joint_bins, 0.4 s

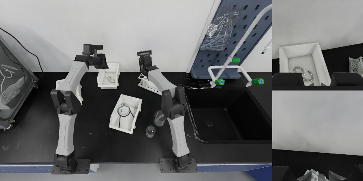R joints 19 131 117 -14 20 1, 614 -143 166, 89 -5 -44, 2 -99 14, 36. L joints -9 138 143 -44 15 -5, 595 148 190, 70 -37 -61, -30 -93 22, 14. Camera -112 -64 812, 62 0 -78, -1 -100 0

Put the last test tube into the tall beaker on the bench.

128 127 127 128 128 128 125 128 128 128 128 128 128 53
